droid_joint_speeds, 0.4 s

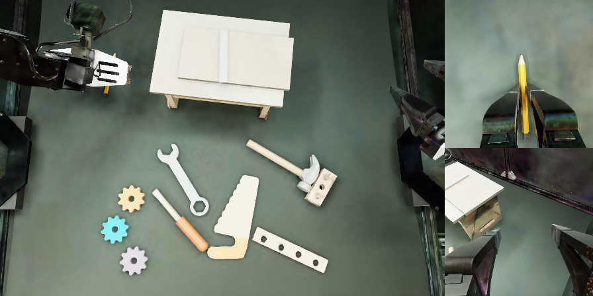R joints 56 -51 68 117 -103 -67, 89 -299 231, 76 54 -35, 58 -81 2, 60. L joints 27 5 52 52 25 -99, 205 227 11, 43 -10 -90, -19 -98 2, 7. Camera -113 -10 711, 20 -1 -98, -1 -100 1

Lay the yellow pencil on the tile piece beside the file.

[0.00, 0.00, 0.00, 0.00, 0.00, 0.00, 0.00, 0.00, -0.19, -0.02, -0.31, 0.14, 0.35, 1.00]
